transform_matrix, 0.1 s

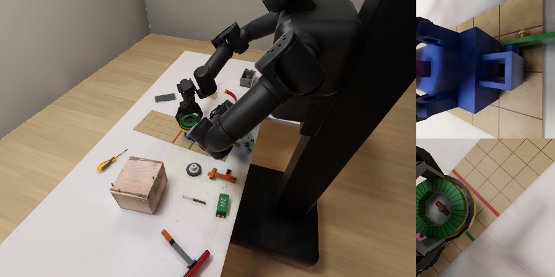R 401 -15 98, 0 1 -100, -78 -63 0, 96. L 310 -5 39, 50 -6 -87, 11 99 0, 80. Camera 57 743 851, 21 -65 -73, -95 -31 0
right matrix: 0.627 -0.779 -0.004 0.401 -0.779 -0.627 0.007 -0.015 -0.008 -0.002 -1.000 0.098; gripper: 0.096
left matrix: -0.860 0.115 0.498 0.310 0.100 0.993 -0.057 -0.005 -0.501 0.001 -0.865 0.039; gripper: 0.080

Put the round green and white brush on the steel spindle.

right matrix: 0.627 -0.779 -0.002 0.401 -0.779 -0.627 0.007 -0.015 -0.007 -0.003 -1.000 0.093; gripper: 0.055
left matrix: -0.860 0.114 0.497 0.310 0.100 0.993 -0.056 -0.005 -0.501 0.001 -0.866 0.039; gripper: 0.039
